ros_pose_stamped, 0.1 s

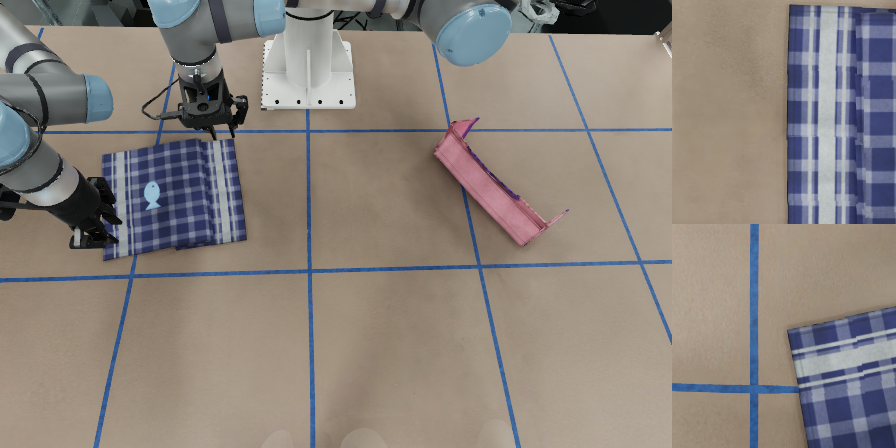R 550 -387 143, 0 0 -100, -100 1 0, 37. L 326 -192 151, 0 0 -100, 14 -99 0, 37. Camera 851 -5 809, -41 7 -91, 5 100 5
right_pose: {position: {x: 0.5501, y: -0.3868, z: 0.1427}, orientation: {x: 0.702, y: -0.712, z: -0.001, w: 0.002}}
right_gripper: {position: 0.0370}
left_pose: {position: {x: 0.3261, y: -0.1917, z: 0.1513}, orientation: {x: -0.997, y: -0.072, z: 0.002, w: 0.002}}
left_gripper: {position: 0.0365}

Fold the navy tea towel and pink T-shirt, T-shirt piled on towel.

right_pose: {position: {x: 0.5505, y: -0.3867, z: 0.1429}, orientation: {x: 0.702, y: -0.712, z: -0.001, w: 0.002}}
right_gripper: {position: 0.0371}
left_pose: {position: {x: 0.3335, y: -0.1896, z: 0.1363}, orientation: {x: -0.997, y: -0.073, z: 0.002, w: 0.002}}
